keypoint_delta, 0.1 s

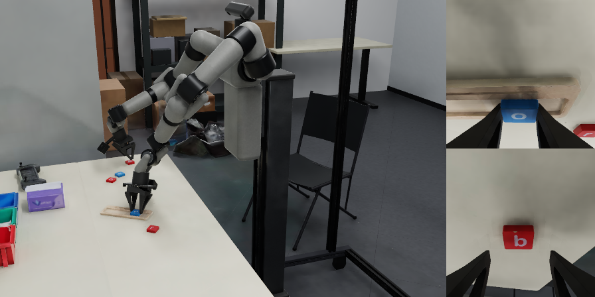R -415 791 2078, 24 95 19, -61 0 79, 57. L -300 810 1591, -11 93 -36, 95 0 -30, 31. Base. Camera 830, 0 34 94, 100 0 0

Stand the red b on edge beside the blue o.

R500500500503500497497500504 L501497500472501511530501492 B500500500
